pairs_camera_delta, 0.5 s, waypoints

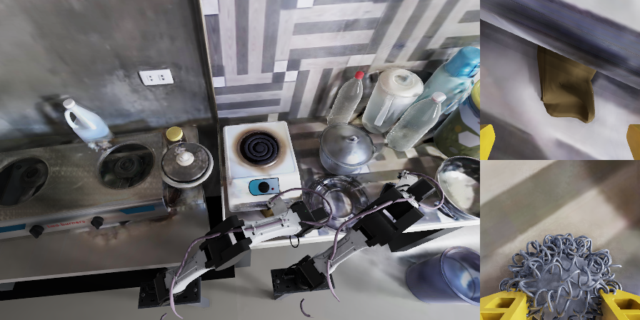R 624 132 1026, 34 -9 94, 87 42 -27, 38. L 138 229 955, -24 11 96, 86 -43 27, 93. Camera 978, -3 -53 -85

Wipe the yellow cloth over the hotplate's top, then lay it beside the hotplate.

R: position x=+1 y=-1 z=-1 rotation rx=-0.3 ry=+0.1 rz=-0.1 grip=+48 | L: position x=-9 y=+3 z=+23 rotation rx=+0.1 ry=+0.2 rz=+0.9 grip=+1
